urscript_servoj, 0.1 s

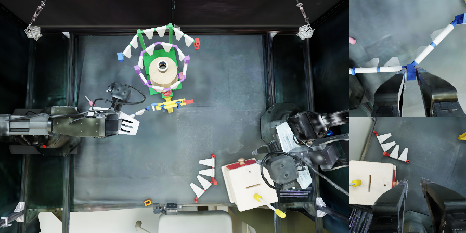R joints 21 -41 28 -1 72 2, -86 -235 300, -17 49 -85, 94 34 1, 19. L joints 0 -9 26 11 73 -75, 32 180 153, 17 0 -99, -31 -95 -6, 12. Camera -20 6 857, 9 -2 -100, -1 -100 2
servoj([0.3609, -0.7206, 0.4820, -0.0232, 1.2513, 0.0364]) # right
rq_move(175) # right
servoj([0.0045, -0.1502, 0.4623, 0.1842, 1.2731, -1.3149]) # left
rq_move(207) # left

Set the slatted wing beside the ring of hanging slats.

rq_move(173) # right
servoj([0.0508, -0.2179, 0.4364, 0.1477, 1.2925, -1.0706]) # left
rq_move(255) # left
